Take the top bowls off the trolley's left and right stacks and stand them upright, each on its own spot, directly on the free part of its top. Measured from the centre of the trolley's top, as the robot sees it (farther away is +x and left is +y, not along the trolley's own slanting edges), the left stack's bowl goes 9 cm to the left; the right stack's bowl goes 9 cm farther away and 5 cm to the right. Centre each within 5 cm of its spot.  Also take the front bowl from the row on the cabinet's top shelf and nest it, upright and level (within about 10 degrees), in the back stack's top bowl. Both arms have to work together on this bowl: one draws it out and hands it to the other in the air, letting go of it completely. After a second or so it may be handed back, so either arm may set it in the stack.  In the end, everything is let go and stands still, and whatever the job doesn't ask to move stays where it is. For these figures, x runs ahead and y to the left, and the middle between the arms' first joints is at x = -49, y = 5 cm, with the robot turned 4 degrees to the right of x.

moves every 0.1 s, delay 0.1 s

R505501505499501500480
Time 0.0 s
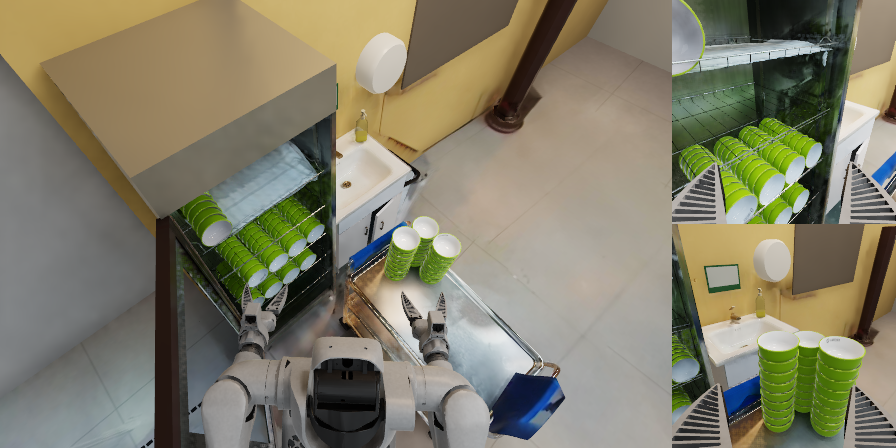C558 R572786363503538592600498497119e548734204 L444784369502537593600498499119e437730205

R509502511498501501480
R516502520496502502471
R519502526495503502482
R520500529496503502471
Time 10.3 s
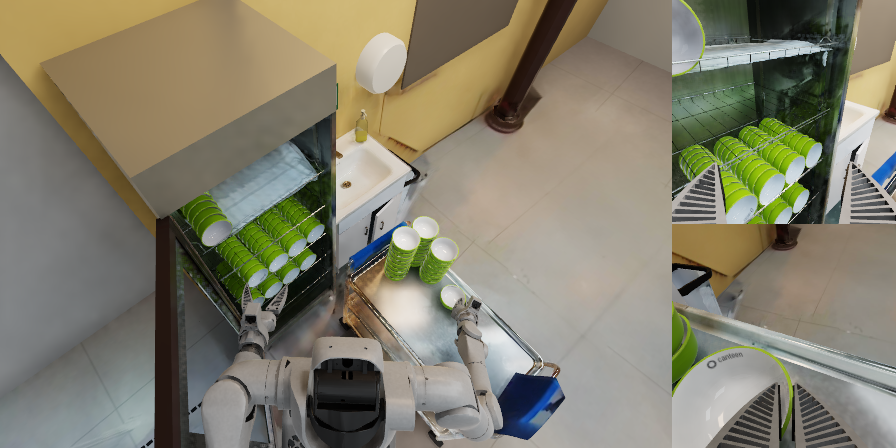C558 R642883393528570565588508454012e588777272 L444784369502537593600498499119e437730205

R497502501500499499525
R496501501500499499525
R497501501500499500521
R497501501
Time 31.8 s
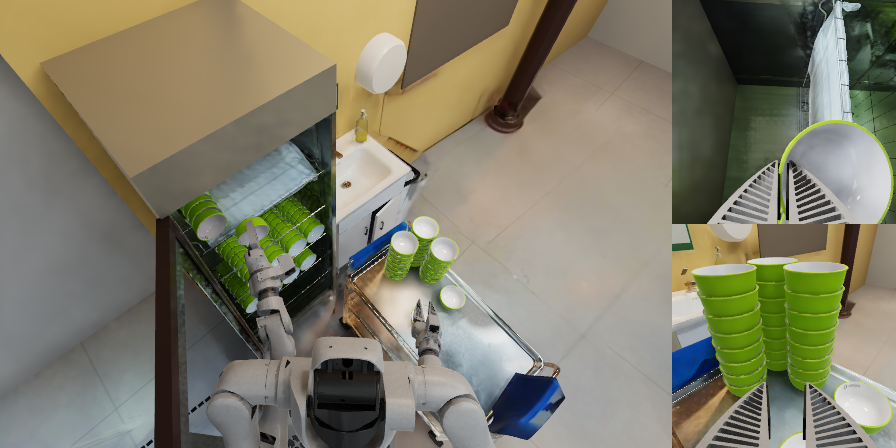C558 R585836374515542590598502482034e582759224 L434741404469502595509600501006e445774247

R474475513513497497500 L530513507499508493494
R474475513512497497500 L531514507499508493494
R474474513512497496500e482510506 L531515507498508493494
R473473512512498496500e481511507 L531515508498508493494
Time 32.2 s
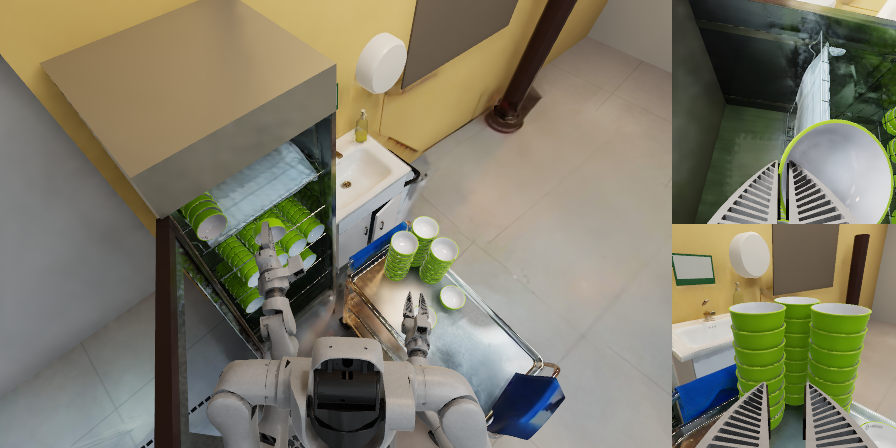C558 R575826379514525596599498486034e577762225 L446746406480507598520598498006e445774247

R472474512512498497500 L532514508498508493494
R473474513513497496500 L532513508499508493494
R473474513513497496500 L531513508499508493494
R472473512513497496500 L531513508499508493494
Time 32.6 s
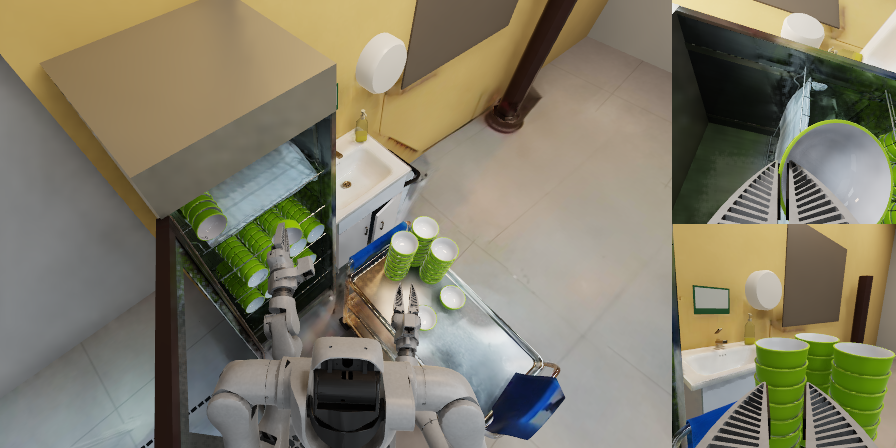C558 R565816383511508599599494489034e571766229 L458752409491511599530595492006e445775248

R472473512512497496500 L531512508499508493494
R472473513512497496500 L530513508499508493494
R472473513513497497500 L530513508499508494494
R472473513513497497500 L530512507499508494494
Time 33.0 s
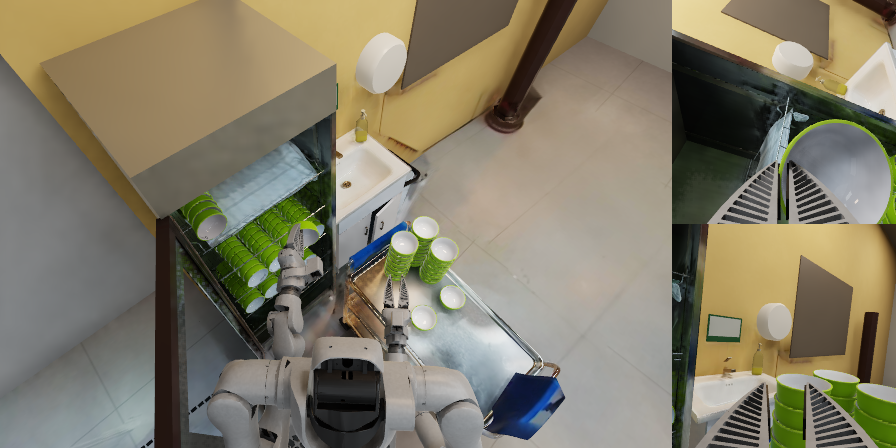C558 R554806388508491599599489492034e566770236 L471757411504513599539591486006e445775250

R472473512512497496500 L530512507499508493494
R471473512512497496500 L529512508499508493494
R471473512513497496500 L529512508499508493494
R471472512513496496500 L530512508499508494494
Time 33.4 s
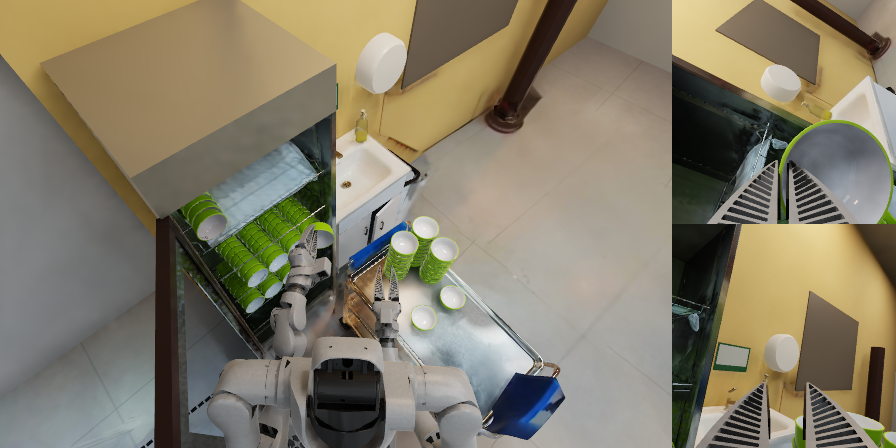C558 R544797392503475597598483493034e562775245 L484762413516514598546586480006e444776252

R471472513513496497500 L530513508499508494494
R471472512512497497500 L529512508499508493494
R472474512511497496500 L527511507499507494494
R481483508508497498500 L518507505499504496494
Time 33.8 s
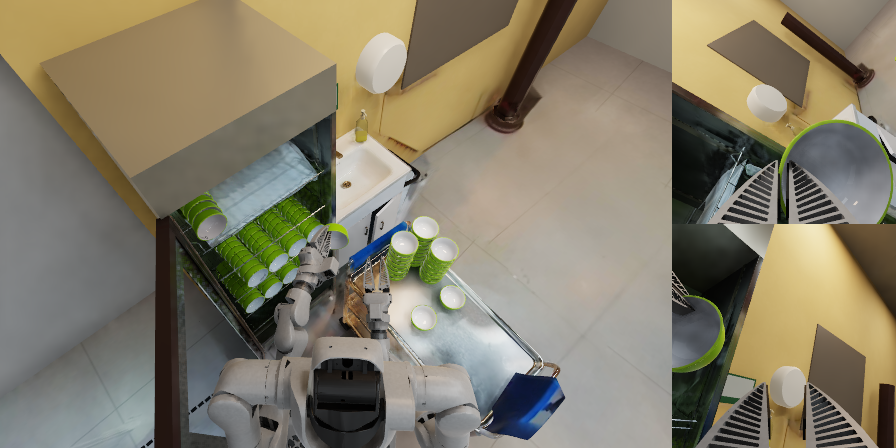C558 R535788396498461592598479494034e559778255 L494767416527514595552581473006e444777255

R485486506507498498500e485503518 L515506505500504497494
R483485505507498498500e483501517 L515505504500504496494
R484486505506498499500 L514506504500504497494
R488488505505498499500 L512504503500503497494
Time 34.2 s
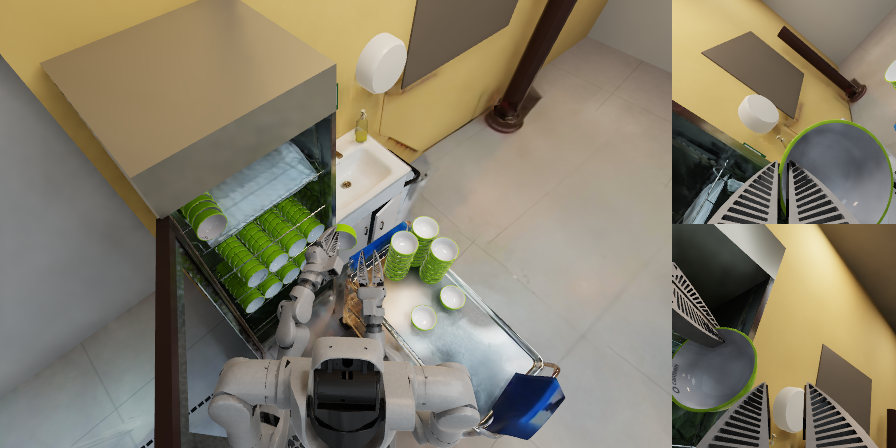C558 R528782399493451587597476494034e554780264 L502770417534514593555578468006e444778258

R492492504503499499500 L508503503
R491493502503499499500e489499508 L506502502500502499494
R491494501503499499500e487499508 L506502501
R492495502 L505502501499501499494
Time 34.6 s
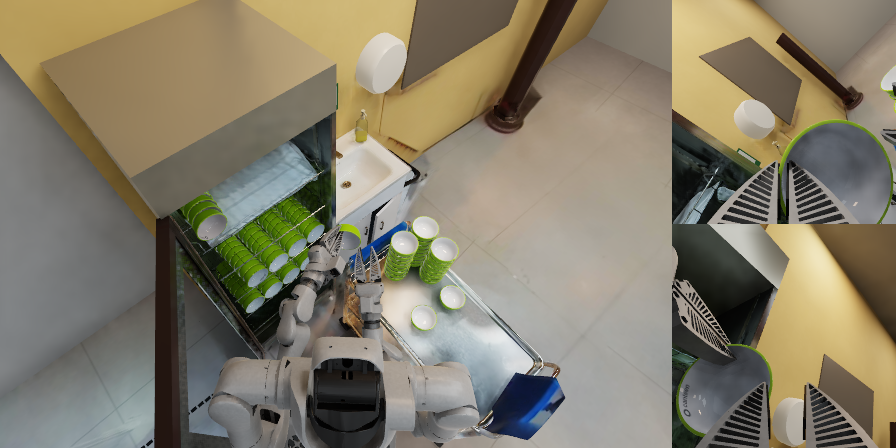C558 R525779400492447585596474493034e552780268 L505771418537513592556576467006e444778260

R492495502502498499500 L505502501499501499494
R493495501502498499500 L506502501499502498494
R494495501503499499500e492499508 L506503501
R493496501e490499508 L505503501
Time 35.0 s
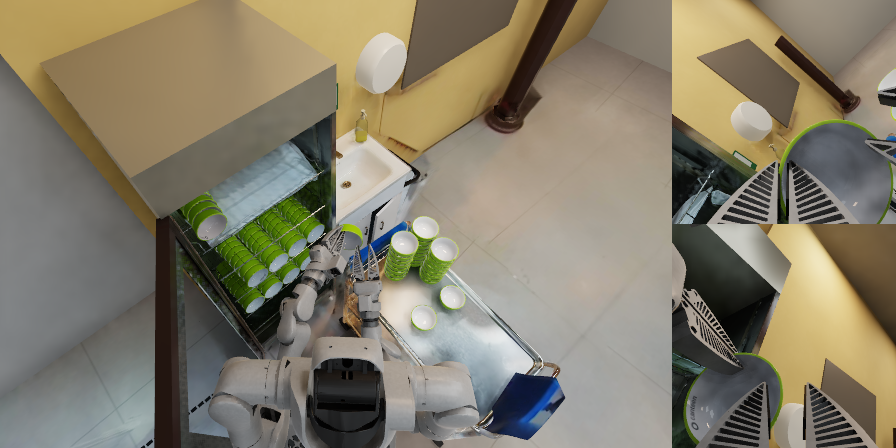C558 R524777401491446583596474494034e550780270 L507772418539513591557575465006e444779261

R495497501 L503501500
R497498500 L502500500
R498499500
R498499500
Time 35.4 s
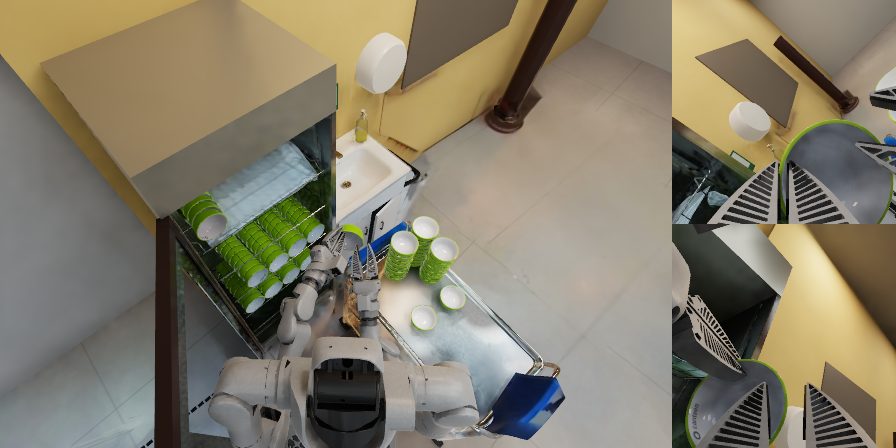C558 R523776401491445583596474493034e548780271 L508773419539513591557575465006e444779261

R498499500
R498499499
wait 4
R500500509
R500499517
R500498519500499500500
R501498516
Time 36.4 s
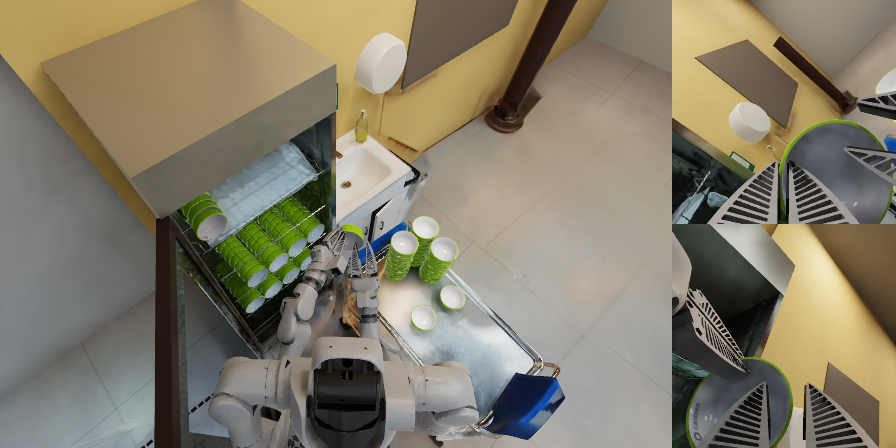C558 R522776405489445583596473494034e548780275 L508773419539513591556575465006e444779261

R502498513
R502498511
R502499509e494498510
R502499508e494498509
